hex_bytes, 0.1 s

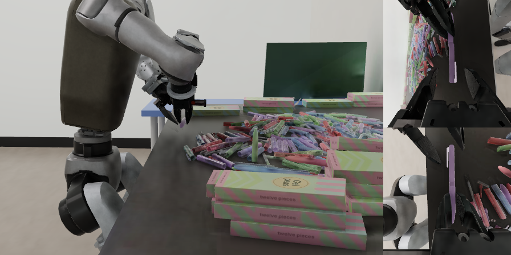R -22 215 1056, 4 84 54, 100 1 -9, 11. L -28 214 1134, 55 59 -59, -71 70 5, 49. Camera 258, 0 22 98, 100 1 0

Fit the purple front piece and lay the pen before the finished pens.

7CA7FD7D3807806801FFF7F67FC7E9800800800647
